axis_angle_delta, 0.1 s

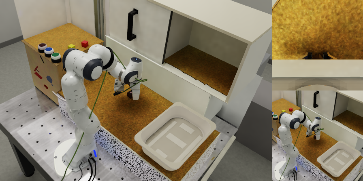R 433 4 15, -3 -1 -100, -69 -73 3, 28. Camera -572 -829 1184, 59 48 -65, 67 -74 6

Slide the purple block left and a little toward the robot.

position: -1.3 1.4 0.4; rotation: 0.44 -0.80 -0.40 2.2; gripper: 2.8
